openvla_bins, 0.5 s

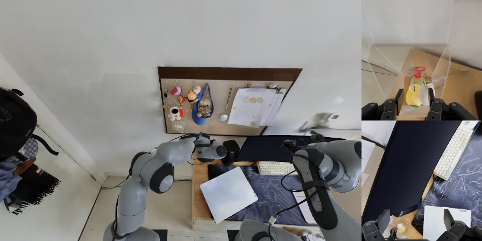R 582 189 787, 0 25 97, 42 88 -23, 89. L 197 281 1168, -12 28 95, 96 -20 18, 44. Camera 1153, -2 -70 -71

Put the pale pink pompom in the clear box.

128 128 128 128 128 128 255 130 85 71 129 128 128 127
